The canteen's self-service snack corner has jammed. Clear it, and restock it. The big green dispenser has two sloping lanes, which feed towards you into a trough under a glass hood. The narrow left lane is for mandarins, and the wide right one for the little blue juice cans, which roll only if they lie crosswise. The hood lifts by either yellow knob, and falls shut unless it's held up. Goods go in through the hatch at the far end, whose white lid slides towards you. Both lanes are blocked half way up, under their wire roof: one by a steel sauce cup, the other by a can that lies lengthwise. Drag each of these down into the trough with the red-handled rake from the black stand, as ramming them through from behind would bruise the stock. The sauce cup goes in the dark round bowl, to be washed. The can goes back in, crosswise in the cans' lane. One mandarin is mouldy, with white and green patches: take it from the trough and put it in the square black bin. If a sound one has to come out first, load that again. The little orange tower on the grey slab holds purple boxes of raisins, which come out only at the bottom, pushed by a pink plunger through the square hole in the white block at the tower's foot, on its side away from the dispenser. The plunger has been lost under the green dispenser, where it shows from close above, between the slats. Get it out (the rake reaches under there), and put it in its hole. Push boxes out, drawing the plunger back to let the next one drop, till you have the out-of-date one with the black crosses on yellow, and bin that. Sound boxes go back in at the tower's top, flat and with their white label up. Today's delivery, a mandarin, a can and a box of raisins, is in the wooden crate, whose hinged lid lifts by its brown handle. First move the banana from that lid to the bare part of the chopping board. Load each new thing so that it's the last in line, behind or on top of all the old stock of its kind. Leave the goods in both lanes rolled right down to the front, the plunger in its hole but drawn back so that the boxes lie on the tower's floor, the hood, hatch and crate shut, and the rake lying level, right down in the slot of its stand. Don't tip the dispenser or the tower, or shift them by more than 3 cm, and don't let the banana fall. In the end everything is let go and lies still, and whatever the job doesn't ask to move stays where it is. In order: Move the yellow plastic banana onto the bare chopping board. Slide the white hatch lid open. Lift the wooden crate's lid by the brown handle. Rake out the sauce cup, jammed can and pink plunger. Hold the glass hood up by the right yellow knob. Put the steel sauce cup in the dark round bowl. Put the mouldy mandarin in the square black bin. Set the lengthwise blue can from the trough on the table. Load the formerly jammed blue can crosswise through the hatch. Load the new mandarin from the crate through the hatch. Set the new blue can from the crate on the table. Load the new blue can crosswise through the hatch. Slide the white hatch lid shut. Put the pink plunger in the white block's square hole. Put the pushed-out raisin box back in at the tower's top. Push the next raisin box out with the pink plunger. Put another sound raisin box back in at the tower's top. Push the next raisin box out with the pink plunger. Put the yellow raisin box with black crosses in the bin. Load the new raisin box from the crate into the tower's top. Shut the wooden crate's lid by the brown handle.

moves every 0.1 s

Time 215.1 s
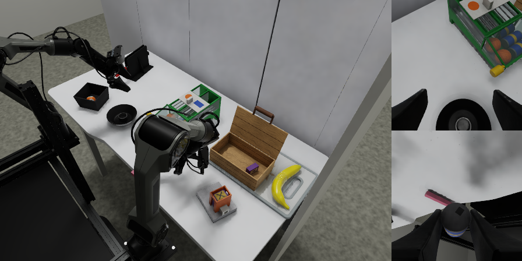C547 R477689391443581513499515401032 L435663469564577508514499401080

R484528492484496512500
R489527492489496509500
R492524493492497506500
R493516494495498504500
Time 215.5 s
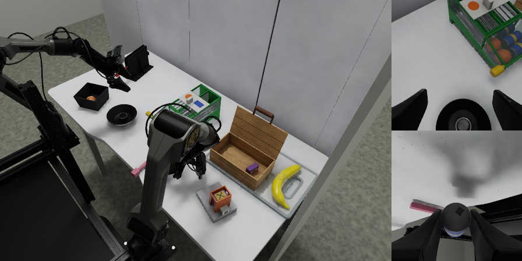C547 R475696390437578503500504400032 L435663469564577508514499401080

R495514496497499503500
R495514497498499502500
R494514497497499502500
R494513496497499502500
